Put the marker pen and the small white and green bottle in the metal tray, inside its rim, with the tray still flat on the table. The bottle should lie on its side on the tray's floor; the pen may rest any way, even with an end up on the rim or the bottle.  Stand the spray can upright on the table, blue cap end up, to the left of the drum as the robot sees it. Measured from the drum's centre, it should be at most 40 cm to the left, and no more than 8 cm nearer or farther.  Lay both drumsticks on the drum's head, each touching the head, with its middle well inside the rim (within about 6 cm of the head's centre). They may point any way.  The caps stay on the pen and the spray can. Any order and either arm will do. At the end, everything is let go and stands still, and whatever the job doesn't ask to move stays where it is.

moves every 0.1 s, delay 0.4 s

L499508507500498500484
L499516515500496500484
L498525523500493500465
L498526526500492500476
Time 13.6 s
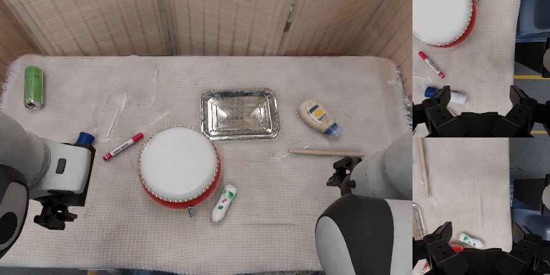C567 R559644273498600499494499400085e555559155 L434644280500600501496501400083e430558164

L498523526500492500471
L499523526500492500479
L499523526500491500489
L499523527500491500500
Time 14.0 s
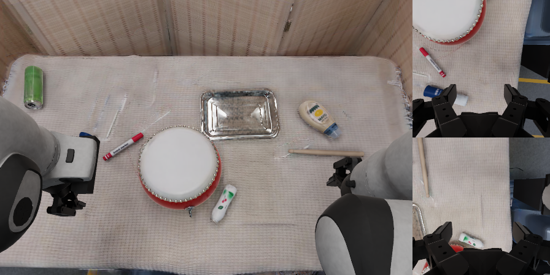C567 R559644273498600499494499400085e555559155 L433652287500600501504501400061e431555172

L498522528500491500500
L498522528500490500500
L498523527500490500500
L499523527500491500500
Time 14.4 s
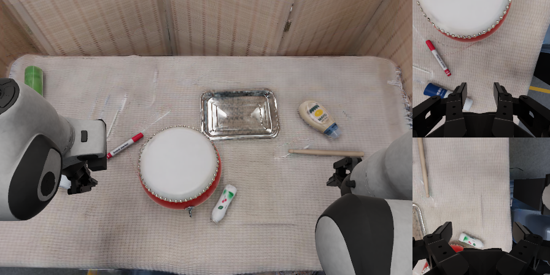C567 R559644273498600499494499400085e555559155 L432662298500600500517501402040e432552188

L498523527500491500500
L498523527500491500500
L497524527500491500500
L498525526500491500500
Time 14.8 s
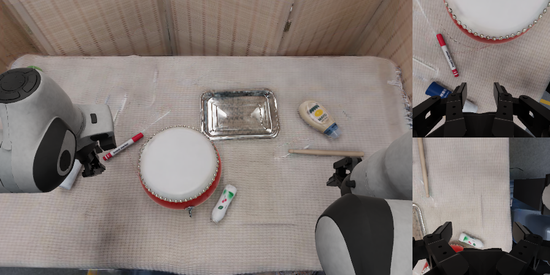C567 R559644273498600499494499400085e555559155 L431673310500600500533500406040e432552206

L498526525500491500500
L498526524500491500500
L499515515500495500500
L499514512500497501500
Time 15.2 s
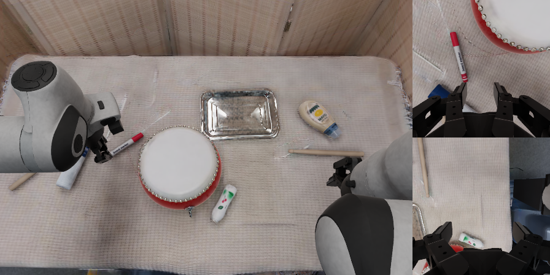C567 R559644273498600499494499400085e555559155 L430682319500600500545500410040e431554220

L499513511500495501500
L499519514500495500500
L499513510
L499508506500499500500
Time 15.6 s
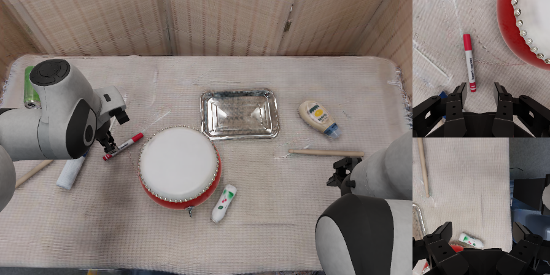C567 R559644273498600499494499400085e555559155 L430690326500600500554500416040e430559232

L500507504500498500500
L500510505
L500510506
L500507505500499500500
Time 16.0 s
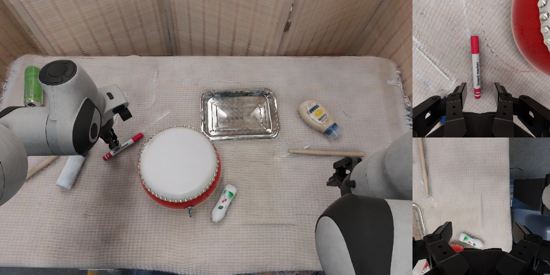C567 R559644273498600499494499400085e555559155 L429695330500600500556500417040e430561237

L500506504
L500507504500499500500
L500508504
L500505503
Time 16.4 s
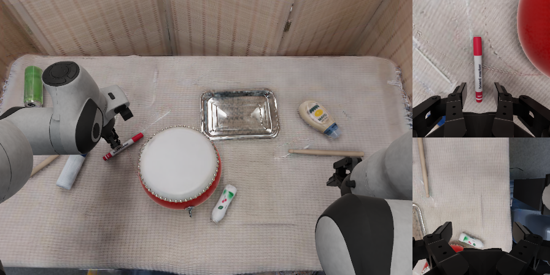C567 R559644273498600499494499400085e555559155 L429698331500600500558500419040e430563239

L501502502
hold
hold
hold
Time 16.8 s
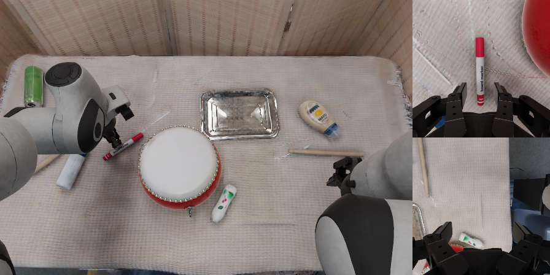C567 R559644273498600499494499400085e555559155 L429701332500600500559500419040e430564241

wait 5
L500510500
L501519500
L501527501
L501526501
L500520501
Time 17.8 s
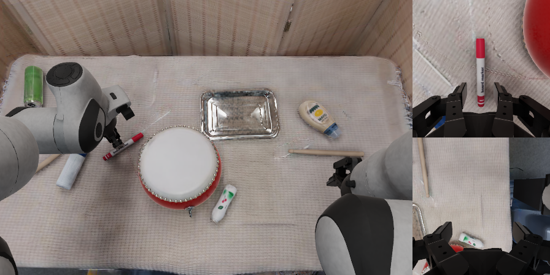C567 R559644273498600499494499400085e555559155 L429701332500600500559500419040e430565243

L500516501
L500510502
L500507501
L500503501500499500460
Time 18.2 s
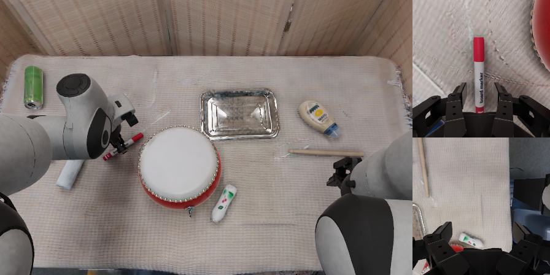C567 R559644273498600499494499400085e555559155 L430712332500600500559499419040e430569248

L500502500500499500460
L500501501500500500464
L500500500500500500474
L501491501500500500484
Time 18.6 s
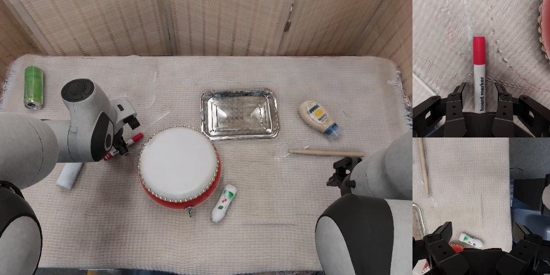C567 R559644273498600499494499400085e555559155 L430716332500600499559499419036e430571250

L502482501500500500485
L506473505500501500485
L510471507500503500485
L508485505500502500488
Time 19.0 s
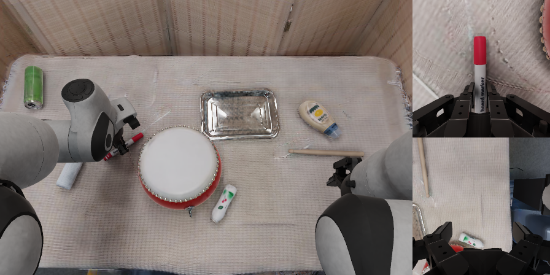C567 R559644273498600499494499400085e555559155 L430715333500600500559500420015e430570250

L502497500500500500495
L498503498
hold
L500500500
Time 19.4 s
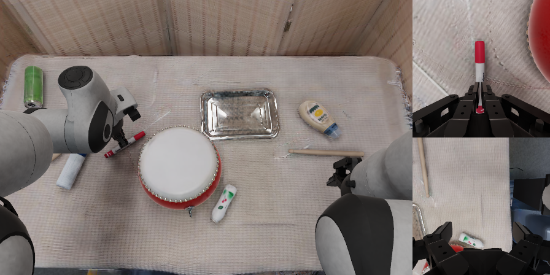C567 R559644273498600499494499400085e555559155 L433705335500600500557500418001e431568246

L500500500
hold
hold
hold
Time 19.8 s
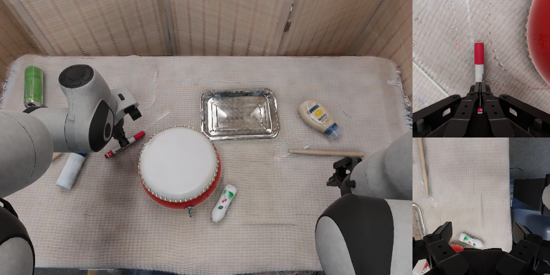C567 R559644273498600499494499400085e555559155 L433706335500600500558500418001e431567246

L499499502500500500539
L498498504500500500539
L495495510500500500536
L493493514499500500526
L492482514499499500517
L493471511499499500507
L499482494
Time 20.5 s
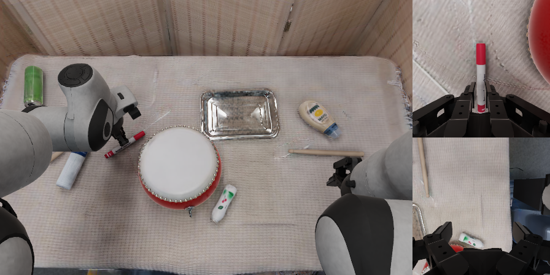C567 R559644273498600499494499400085e555559155 L431704337500600500558500418028e431567246

L505500480
L507525480
L505530490
L501529499
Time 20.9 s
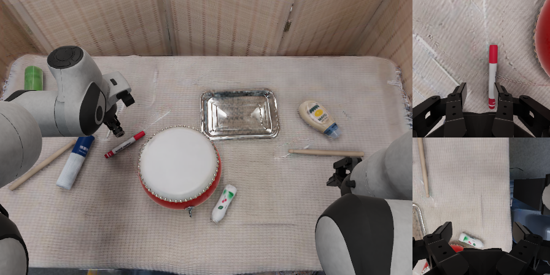C567 R559644273498600499494499400085e555559155 L429695340500600500558500419040e430567245

L500529500
L500523500
L500519501
L500512502
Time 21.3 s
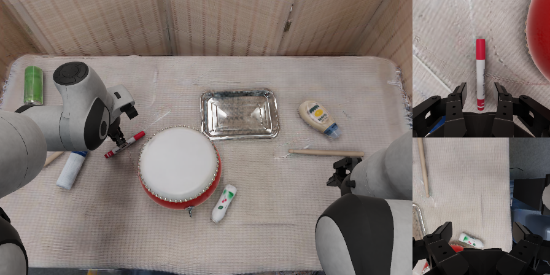C567 R559644273498600499494499400085e555559155 L431708334500600499558499419040e430568247

L500509502
L500505501500499500460
L500503501500499500460
L500501501500500500464
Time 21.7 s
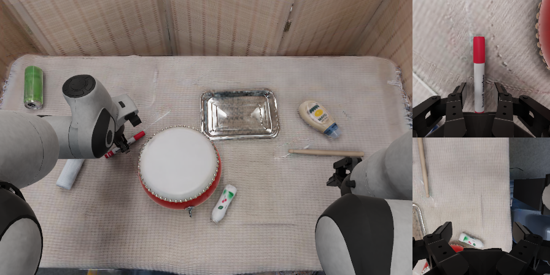C567 R559644273498600499494499400085e555559155 L431715334500600499558499419040e430571251

L500501501500500500474
L501491502500500500484
L502481502500500500485
L507472505500502500485
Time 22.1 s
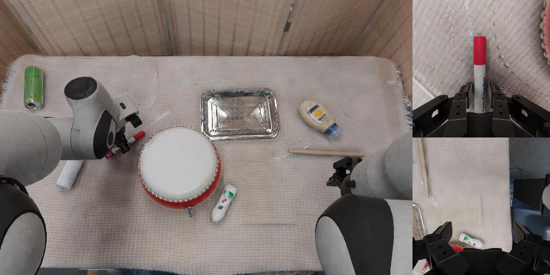C567 R559644273498600499494499400085e555559155 L431716334500600500559499419016e430572251

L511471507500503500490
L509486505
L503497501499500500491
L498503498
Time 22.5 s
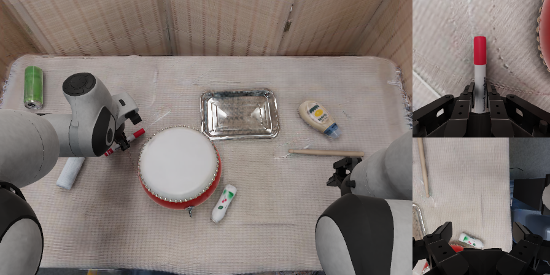C567 R559644273498600499494499400085e555559155 L432709335500600500558500418014e431570249

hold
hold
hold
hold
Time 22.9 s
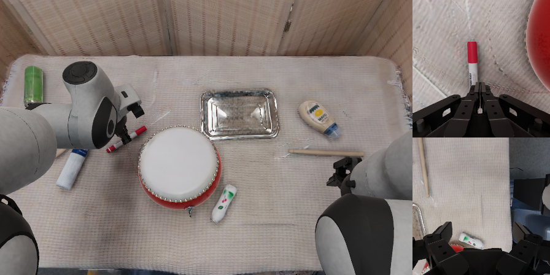C567 R559644273498600499494499400085e555559155 L434706337500600500557500418001e432568247

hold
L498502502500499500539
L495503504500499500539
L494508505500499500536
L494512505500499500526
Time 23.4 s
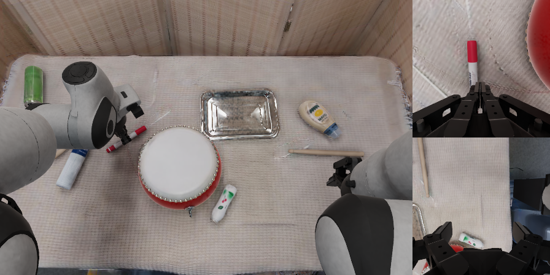C567 R559644273498600499494499400085e555559155 L434706337500600500557500418001e431568247

L496516504500499500517
L498516503500499500507
L499513502
L500510502
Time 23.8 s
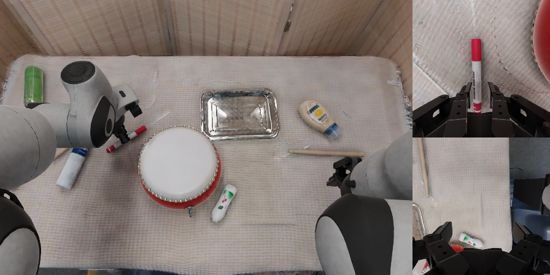C567 R559644273498600499494499400085e555559155 L432709338500600500558500419037e431570250

L500508501
L500508501
L500507501
L500506501
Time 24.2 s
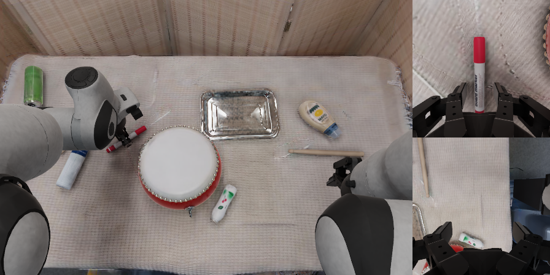C567 R559644273498600499494499400085e555559155 L432713339500600500558500419040e431573252

L499506501
L499505501
L500504501
L500504501
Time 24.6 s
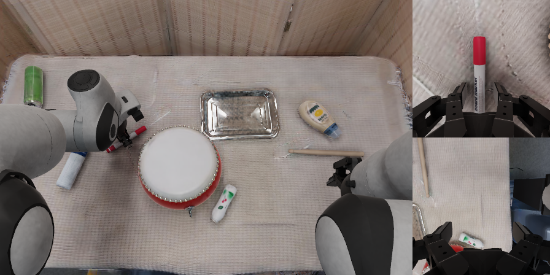C567 R559644273498600499494499400085e555559155 L432716339500600500558500419040e431574254

L500504501
L500504501
L500504501
L500504501
L500504501
L500504501
L500504501
L500504501
L500504501
L500504501
L500504501
L500504501
L500503501500500500460
L500501501500500500460
L499498500500500500464
L500498499500500500474
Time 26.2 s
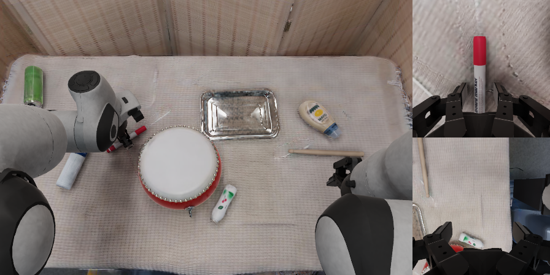C567 R559644273498600499494499400085e555559155 L432717339500600500558500419040e431574254

L499499499500500500484
L499500499500500500485
L499500499500500500485
hold
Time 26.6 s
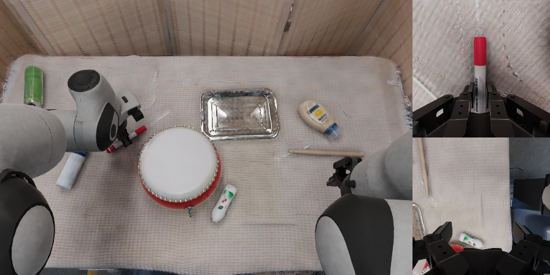C567 R559644273498600499494499400085e555559155 L432716339500600500558500419015e431574254

hold
hold
L500498500
L500497500
L500496500
L500496499
L500498499
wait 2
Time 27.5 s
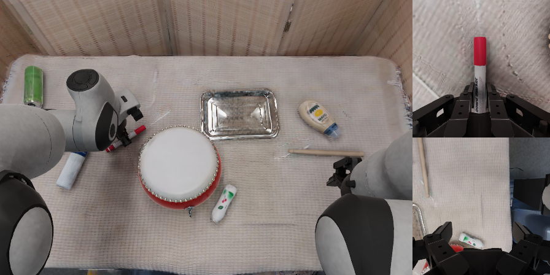C567 R559644273498600499494499400085e555559155 L431715339500600500558500419015e431574253

hold
hold
L502486502
L504473503
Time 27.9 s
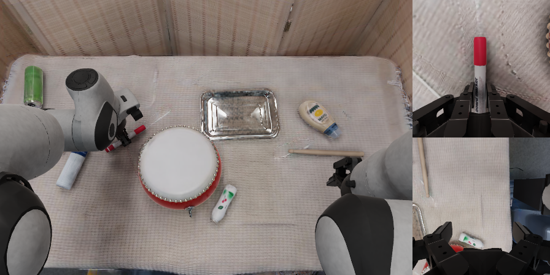C567 R559644273498600499494499400085e555559155 L431714339500600500558500419015e431573252

L515466508500503500490
L524471512499505500490
L530486516499505500490
L527493517499505500490
L527500517500505500490
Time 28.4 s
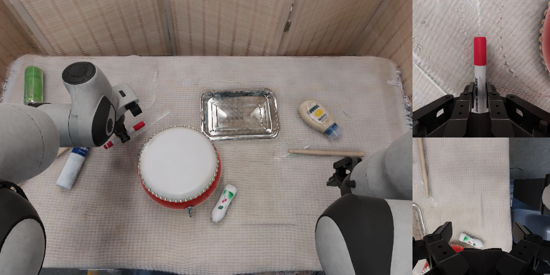C567 R559644273498600499494499400085e555559155 L433705340500600501557500418015e432571250

L529502516500505501490
L531502515500505501490
L531502514499505501490
L530502513500505500490
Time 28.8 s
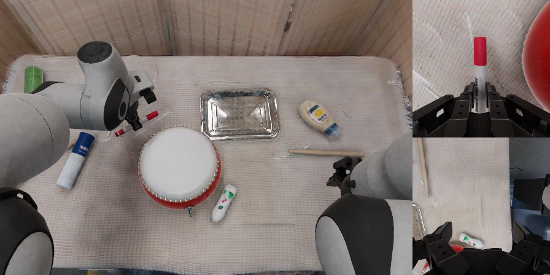C567 R559644273498600499494499400085e555559155 L446700347501600500550499413015e435571250

L530502512500505500490
L531502510500505501490
L532502509499506501490
L533502508500506501490
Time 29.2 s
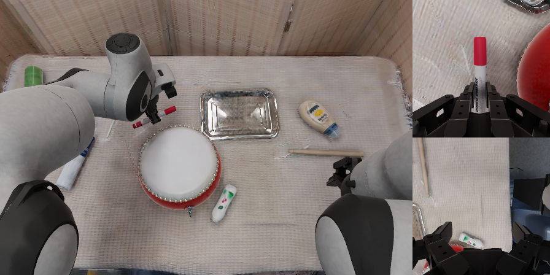C567 R559644273498600499494499400085e555559155 L459701352501600500543500410015e439575254

L532503507500505500490
L531503506500505500490
L532503505500506501490
L533502504500506501490
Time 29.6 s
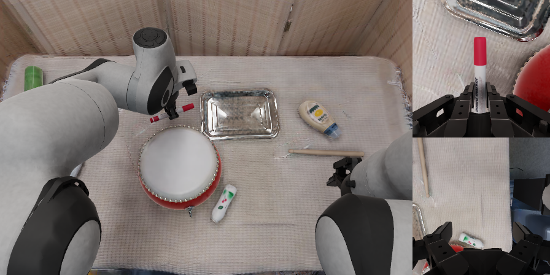C567 R559644273498600499494499400085e555559155 L475702356501600500533500406015e444580257

L534503502500505501490
L533504501500505500490
L532504500500505500490
L532504497499505501490
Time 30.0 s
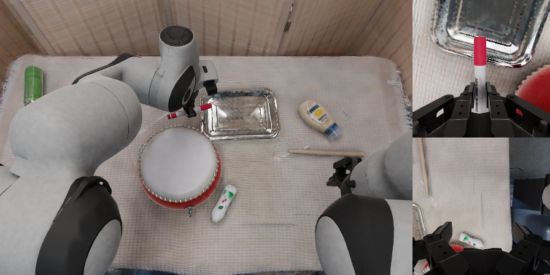C567 R559644273498600499494499400085e555559155 L487702357501600500526500403015e449583259

L532505497500505501490
L532507496500505501490
L530509495500504500490
L517506497
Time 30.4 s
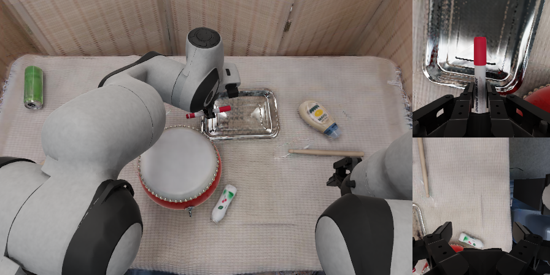C567 R559644273498600499494499400085e555559155 L503704356501600499517499401015e455588261

L513506498500502501490
L512508498
L517510496500502500490
L513509497
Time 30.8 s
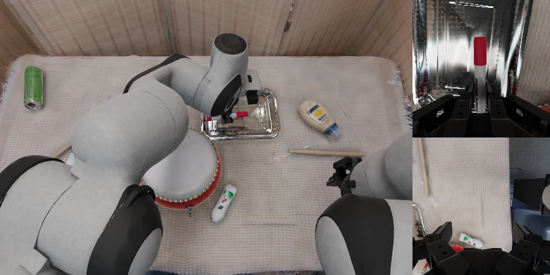C567 R559644273498600499494499400085e555559155 L513707354501600499512499401015e459592262

L505507500
L502508501501501501490
L504509500
L505508500
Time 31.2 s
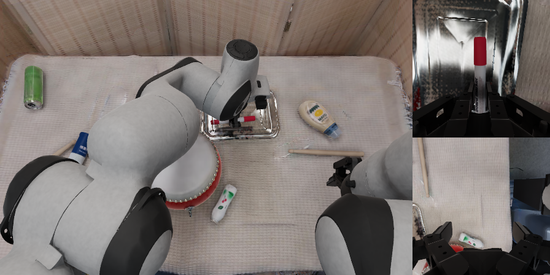C567 R559644273498600499494499400085e555559155 L519710352501600499509499400015e461594262

L503506501
L502507501
L502506501
L502503501
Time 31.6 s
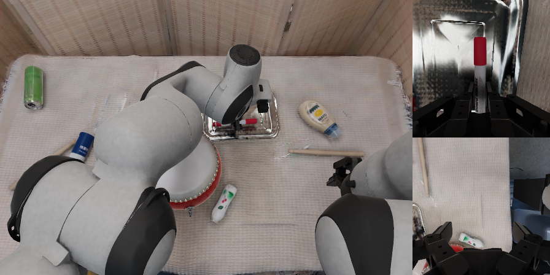C567 R559644273498600499494499400085e555559155 L520713352500600499508499400015e462596263

hold
L499501501500500500516
L499502500500500500516
L500502500500500500516
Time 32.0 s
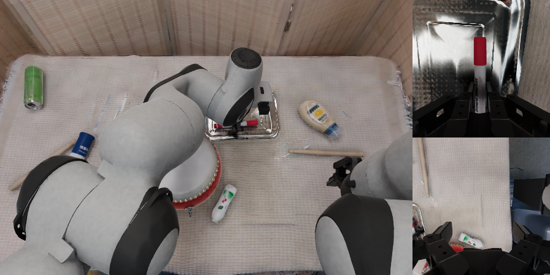C567 R559644273498600499494499400085e555559155 L520715352500600499508499400015e463597263

L500501500500500500508
hold
hold
R502504504500500500492 L494487503
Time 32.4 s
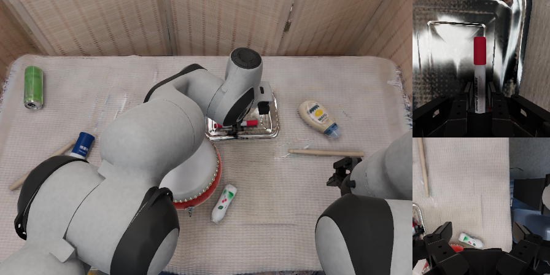C567 R559644273498600499494499400085e555559155 L520715352500600499508499400031e463597263

R504507507500500500492 L488473505500499501500
R507512512500500500482 L477471507499496501537
R508514513500500500488 L472480506498494502537
R508514514500500500478 L469493506498493501536
R508513514500500499487 L470493505498493502527
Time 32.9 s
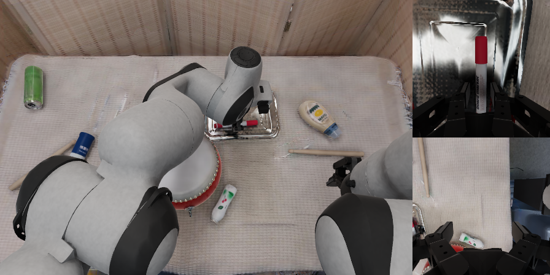C567 R560646274498600499494499400075e555558158 L517708354500600500510500401034e461595263

R509513515500500499476 L470490504498492502518
R509513515500499500486 L469492503498492502509
R509514515500499500488 L469495503498492501500
R509513515500500500495 L468496501498492502500
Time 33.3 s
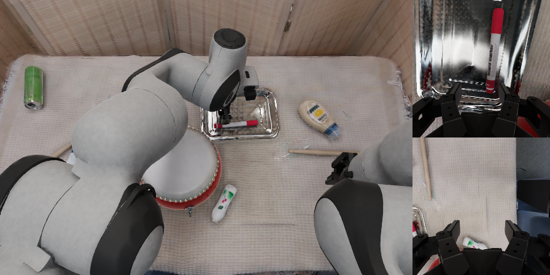C567 R563651279499600499494499400055e555556164 L505704357497600498519498402064e457591262

R508513515 L468494500498492502500
R509513516 L469494498498492502500
R509513516 L468494497498491502500
R509513515 L468494496497491502500
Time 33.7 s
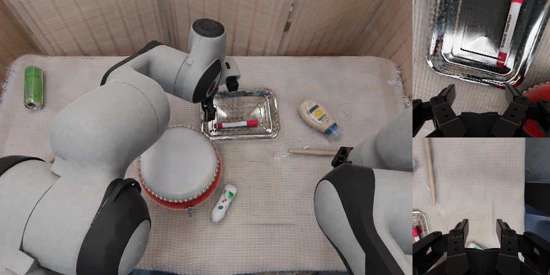C567 R566656285499600499494499400040e556553173 L492702359495600494531496405072e453588262

R509512515 L470493494497491502500
R509512515 L470493493498491502500
R509513516 L469493491498491502500
R509513516 L469493490498491502500
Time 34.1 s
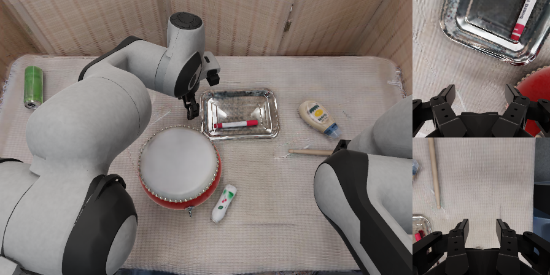C567 R569662291498600499494499400040e557551183 L478699358492599491543495410072e450586261

R509513516 L470494490498491502500
R509512515 L471494489498491502500
R508512515 L471494487498491502500
R508513516500500499500 L471493487498491502500
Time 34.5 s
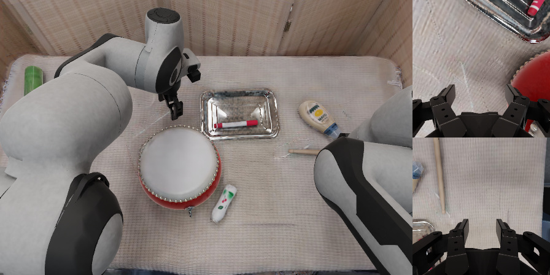C567 R573668298499600499494499400040e558551193 L462696355490598486557494418072e446582259

R508513516 L471494486497491502500
R509513516 L471495485497490502500
R510513515 L471496485498490502500
R509513515 L472496485498491502500
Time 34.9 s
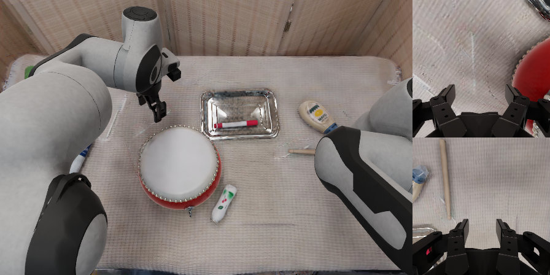C567 R576673304499600499494499400040e559552202 L449694351488598482568494427072e442578256

R507514515 L472496484498491502500
R507514515 L472497484498491502500
R508514515 L472498483498492502500
R508515514 L472499483498492502500
